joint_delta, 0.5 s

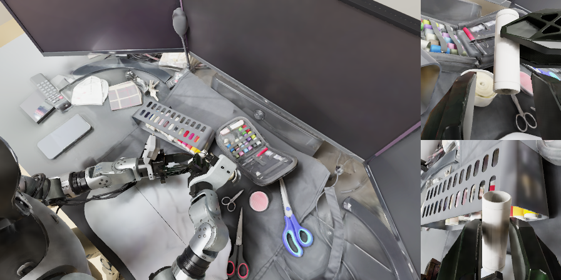R joints -44 -27 -7 3 86 66 -11, 360 -64 139, 61 67 -42, 24 -66 -71, 16. L joints -26 12 -27 -1 -38 7 -5, 339 -46 121, 76 -65 1, -60 -69 41, 35. Camera 177 -276 781, 33 31 -89, 67 -74 -1

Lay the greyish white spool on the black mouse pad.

R500500500500500500502494 L549528502448498499495503
